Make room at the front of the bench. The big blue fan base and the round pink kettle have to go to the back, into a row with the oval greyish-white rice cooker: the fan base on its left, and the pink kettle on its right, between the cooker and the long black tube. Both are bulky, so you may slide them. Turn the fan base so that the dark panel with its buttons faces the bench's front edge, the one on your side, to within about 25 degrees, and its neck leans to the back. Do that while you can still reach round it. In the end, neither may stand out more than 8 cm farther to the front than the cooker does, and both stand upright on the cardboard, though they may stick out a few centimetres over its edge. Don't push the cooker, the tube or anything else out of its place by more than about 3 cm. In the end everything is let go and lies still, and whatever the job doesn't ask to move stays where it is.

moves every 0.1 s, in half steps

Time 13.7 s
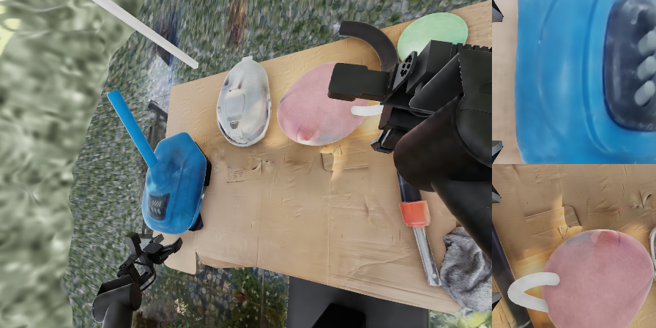C556 R493632291463592511530501595085e534578205 L300671224503582557600500494106e350576144

L504492540e477494511
L503492546
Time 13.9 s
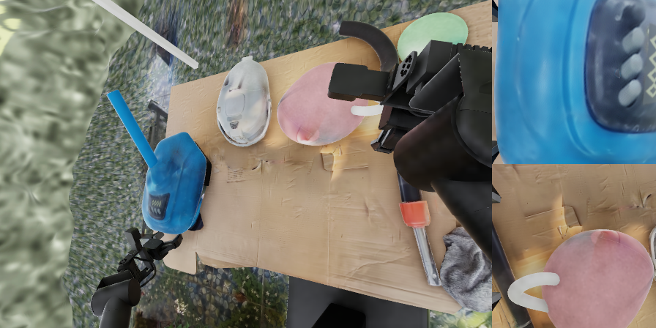C556 R493632291463592511530501595085e534578205 L300671227503583556600500494106e348576145

L506490562
L507486590
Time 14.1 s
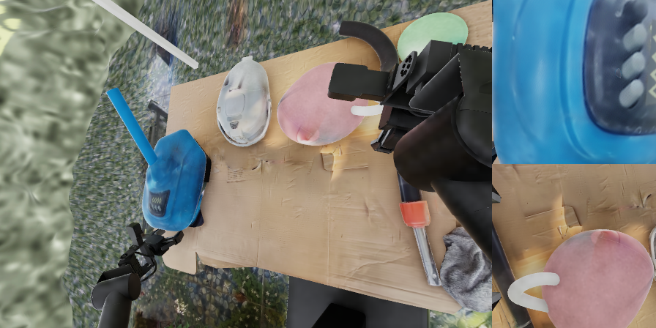C556 R493632291463592511530501595085e534578205 L301671230503584555600500494106e347576147

L506484602
L506486606
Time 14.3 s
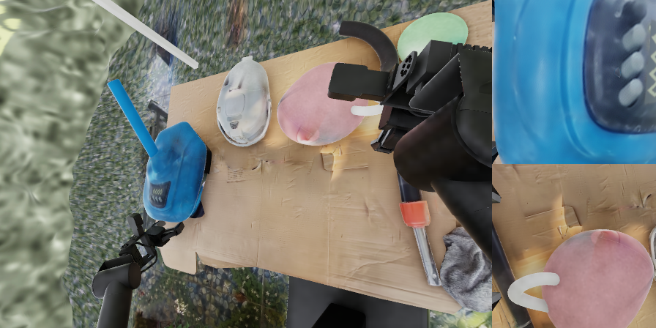C556 R493632291463592511530501595085e534578205 L301671238503583555600500495106e346578151

L508486606
L508488604
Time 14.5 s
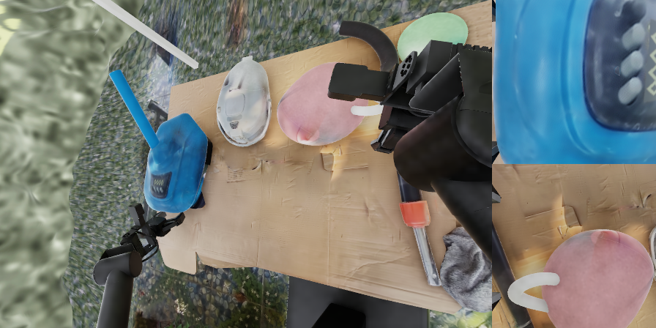C556 R493632291463592511530501595085e534578205 L302670249503583555600500494106e344581159

L508488604
L506486604
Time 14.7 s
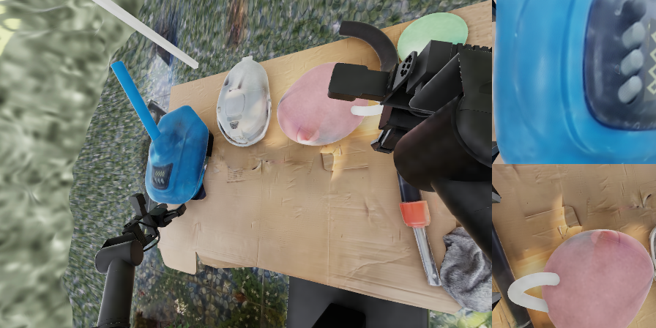C556 R493632291463592511530501595085e534578205 L303670257504583555600500494106e343582165

L506486604
L506486604
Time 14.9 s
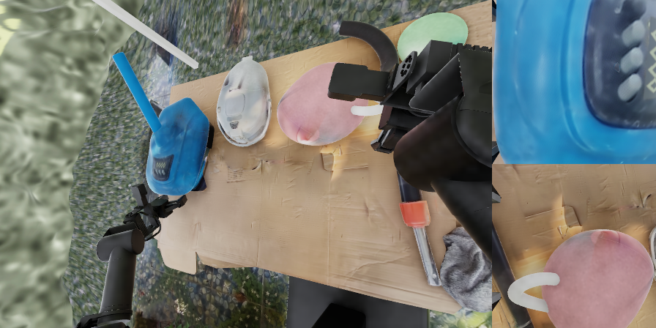C556 R493632291463592511530501595085e534578205 L304670266503583555600500494106e342584172

L506484604
L506484604
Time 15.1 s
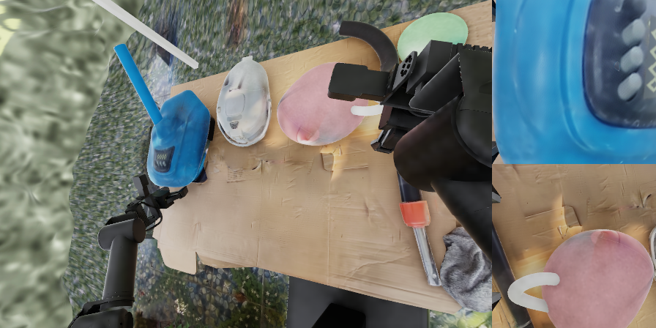C556 R493632291463592511530501595085e534578205 L305671272504583555600500494106e342584177

L506484604
L508484604
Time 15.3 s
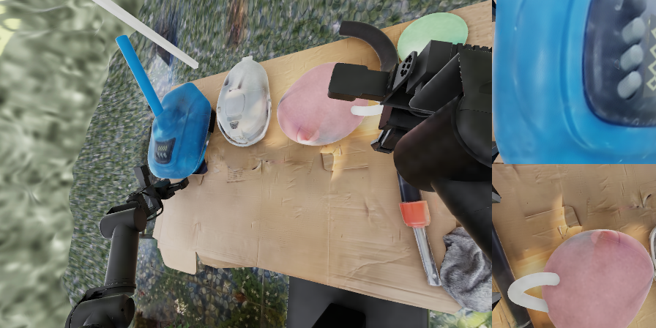C556 R493632291463592511530501595085e534578205 L306671283504583555600500494106e341585187

L508482604
L506482598
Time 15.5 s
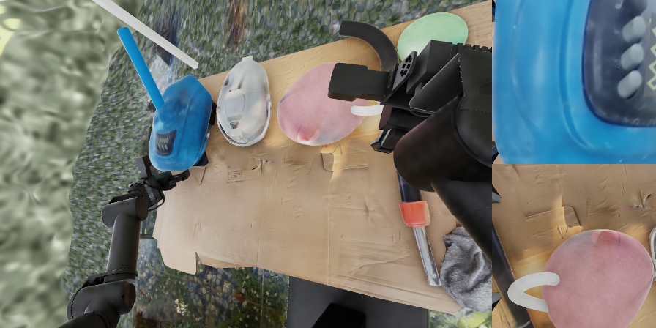C556 R493632291463592511530501595085e534578205 L306671289504583555600500494106e342585194

L505480592
L504480572
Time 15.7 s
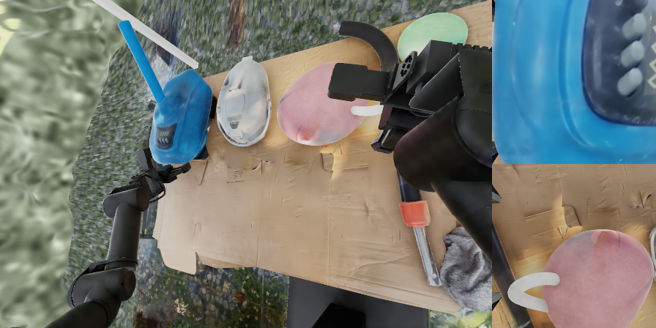C556 R493632291463592511530501595085e534578205 L307671297504584555600500494107e343583202

L503478554506500502500
L497478518
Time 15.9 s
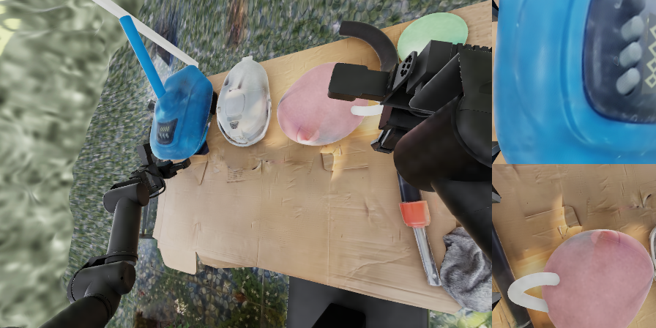C556 R493632291463592511530501595085e534578205 L307669301503583556600500494106e343583205

L498478492
L495458456
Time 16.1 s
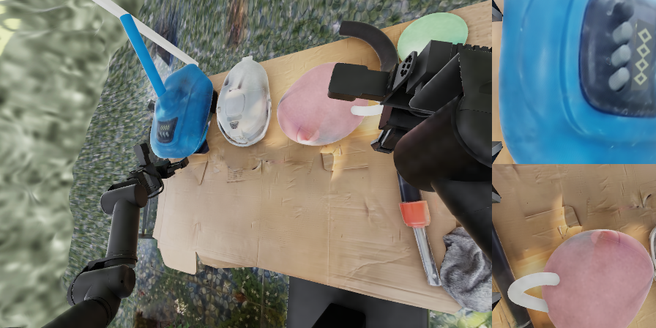C556 R493632291463592511530501595085e534578205 L307667301503582557600501494106e343583203

L491444424
L487432415
